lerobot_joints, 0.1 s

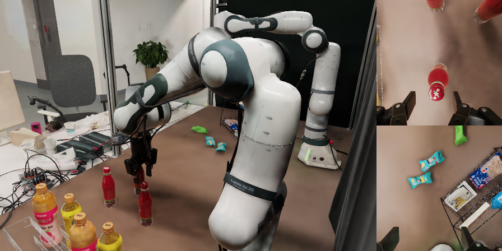R joints 9 -1 1 -93 -2 83 5, 499 -444 443, -17 -5 -98, 6 -100 4, 88. L joints -8 -7 -10 -137 0 130 -12, 457 388 209, -1 1 -100, -9 -100 -1, 60. Camera -169 1082 762, 49 -80 -35, -85 -53 0
{"right_j1.pos": 8.6, "right_j2.pos": -0.8, "right_j3.pos": 1.4, "right_j4.pos": -93.0, "right_j5.pos": -1.5, "right_j6.pos": 82.9, "right_j7.pos": 5.2, "right_grip.pos": 100, "left_j1.pos": -8.0, "left_j2.pos": -7.0, "left_j3.pos": -10.0, "left_j4.pos": -137.1, "left_j5.pos": -0.1, "left_j6.pos": 130.2, "left_j7.pos": -11.6, "left_grip.pos": 68}

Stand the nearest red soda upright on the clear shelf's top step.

{"right_j1.pos": 8.6, "right_j2.pos": -0.8, "right_j3.pos": 1.4, "right_j4.pos": -93.0, "right_j5.pos": -1.5, "right_j6.pos": 82.9, "right_j7.pos": 5.2, "right_grip.pos": 100, "left_j1.pos": -8.2, "left_j2.pos": -7.1, "left_j3.pos": -10.2, "left_j4.pos": -137.3, "left_j5.pos": -0.4, "left_j6.pos": 130.6, "left_j7.pos": -12.3, "left_grip.pos": 68}
